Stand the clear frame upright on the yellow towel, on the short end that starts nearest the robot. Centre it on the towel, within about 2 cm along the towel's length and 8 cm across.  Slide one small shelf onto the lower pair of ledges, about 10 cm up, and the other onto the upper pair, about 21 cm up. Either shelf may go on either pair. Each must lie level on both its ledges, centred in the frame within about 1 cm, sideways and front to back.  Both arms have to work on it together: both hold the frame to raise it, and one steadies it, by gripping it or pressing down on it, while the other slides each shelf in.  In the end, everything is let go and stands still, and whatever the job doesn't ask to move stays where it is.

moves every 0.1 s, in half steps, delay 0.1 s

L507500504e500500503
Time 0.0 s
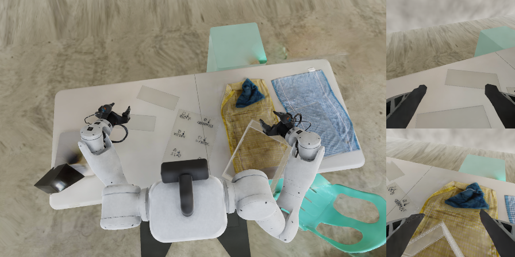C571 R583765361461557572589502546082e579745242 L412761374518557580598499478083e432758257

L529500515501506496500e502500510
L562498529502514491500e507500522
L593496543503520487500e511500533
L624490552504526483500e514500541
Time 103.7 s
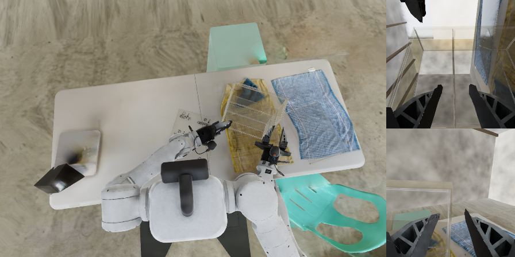C571 R590747340535498594594498465040e575714207 L543767352590500543500600500041e423754274

R500484497
R500484500
R500486503
R500486503
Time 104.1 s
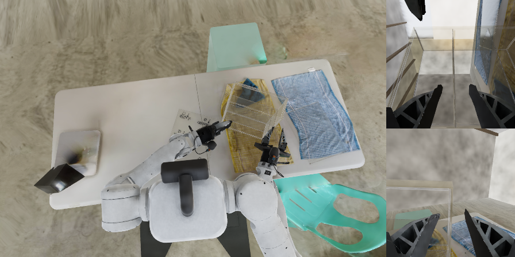C571 R589747339535498594594498465040e573715206 L543767352590500543500600500041e423754274

R500484503
R500486503
R500486503
R500486503
R500486503
R500486503
R500488503
R500492500
R500496500
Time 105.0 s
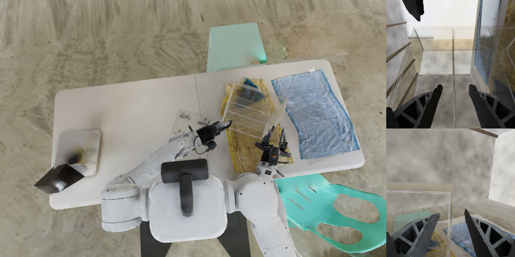C571 R589745340535497594594498465040e573715206 L543767352590500543500600500041e423754274

hold
hold
hold
hold
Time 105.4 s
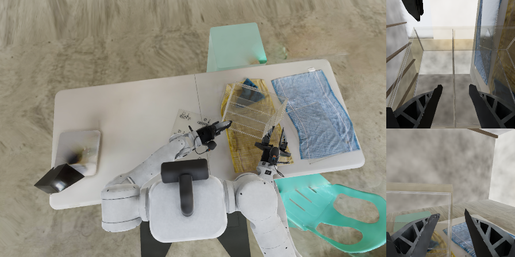C571 R589745340535497594594498465040e573715206 L543767352590500543500600500041e423754274

hold
hold
hold
hold
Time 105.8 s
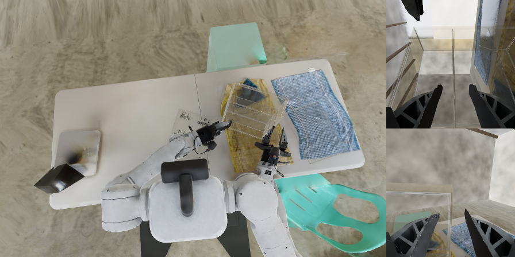C571 R589745340535497594594498465040e573715206 L543767352590500543500600500041e423754274

hold
hold
hold
hold
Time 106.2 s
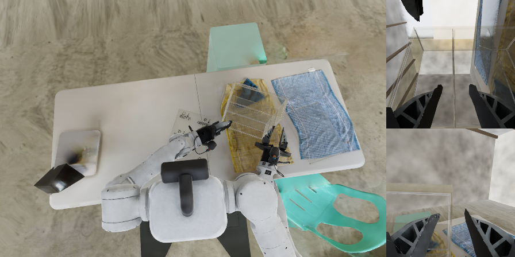C571 R589745340535496594594498465040e573715206 L543767352590500543500600500041e423754274

done
